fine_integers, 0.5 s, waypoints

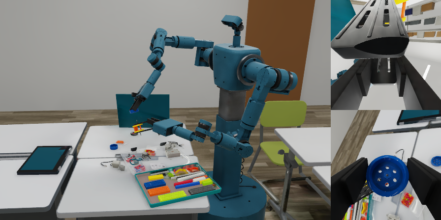R 639 19 287, 66 35 -66, 5 -90 -43, 48. L 578 148 257, 51 -86 6, 85 52 13, 24. Camera 1036 1614 876, -32 -88 -34, -94 34 0
63877,1886,28656,-25250,1493,-9752,4794,57761,14764,25688,8505,12981,-7190,2365

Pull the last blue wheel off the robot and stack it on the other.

65620,-1017,23676,-25952,1093,-10285,568,57778,14816,25307,8481,13052,-7224,0
